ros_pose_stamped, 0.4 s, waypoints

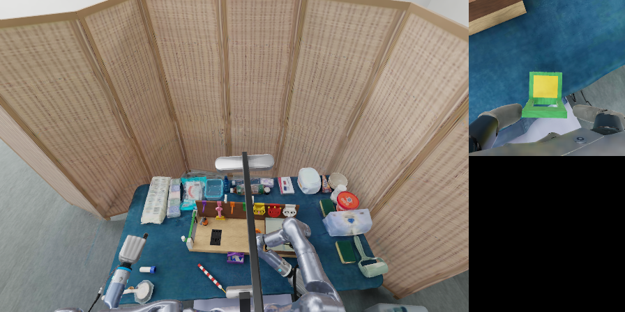R 161 -267 85, 23 -13 -96, -47 -88 0, 56, tips -15 90 129, -23 141 135, -28 81 85, -45 82 78, -63 85 73. L 316 446 247, 44 3 -90, 86 -30 41, 64, tips -2 82 133, 13 140 149, 16 84 79, 34 90 74, 51 88 66. Camera -105 22 1252, 69 -2 -73, -5 -100 -2
right_pose: {position: {x: 0.1614, y: -0.2669, z: 0.0848}, orientation: {x: 0.961, y: -0.240, z: 0.130, w: 0.033}}
right_gripper: {position: 0.0564}
right_thumb: {thumb_x: -0.0147, thumb_y: 0.0901, thumb_z: 0.1292}
right_index: {index_x: -0.0231, index_y: 0.1409, index_z: 0.1350}
right_middle: {middle_x: -0.0282, middle_y: 0.0815, middle_z: 0.0853}
right_ring: {ring_x: -0.0450, ring_y: 0.0823, ring_z: 0.0776}
right_little: {little_x: -0.0631, little_y: 0.0851, little_z: 0.0725}
left_pose: {position: {x: 0.3160, y: 0.4460, z: 0.2466}, orientation: {x: 0.783, y: 0.579, z: 0.192, w: 0.121}}
left_gripper: {position: 0.0643}
left_thumb: {thumb_x: -0.0017, thumb_y: 0.0817, thumb_z: 0.1334}
left_index: {index_x: 0.0126, index_y: 0.1397, index_z: 0.1492}
left_middle: {middle_x: 0.0162, middle_y: 0.0841, middle_z: 0.0792}
left_ring: {ring_x: 0.0341, ring_y: 0.0895, ring_z: 0.0736}
left_little: {little_x: 0.0514, little_y: 0.0877, little_z: 0.0664}

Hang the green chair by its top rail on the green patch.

right_pose: {position: {x: 0.1609, y: -0.2663, z: 0.0846}, orientation: {x: 0.961, y: -0.246, z: 0.126, w: 0.034}}
right_gripper: {position: 0.0000}
right_thumb: {thumb_x: -0.0135, thumb_y: 0.0940, thumb_z: 0.1251}
right_index: {index_x: -0.0233, index_y: 0.1362, index_z: 0.1349}
right_middle: {middle_x: -0.0281, middle_y: 0.0815, middle_z: 0.0853}
left_pose: {position: {x: 0.3167, y: 0.4456, z: 0.2469}, orientation: {x: 0.782, y: 0.580, z: 0.193, w: 0.121}}
left_gripper: {position: 0.0697}
left_thumb: {thumb_x: -0.0018, thumb_y: 0.0824, thumb_z: 0.1328}
left_index: {index_x: 0.0127, index_y: 0.1386, index_z: 0.1492}
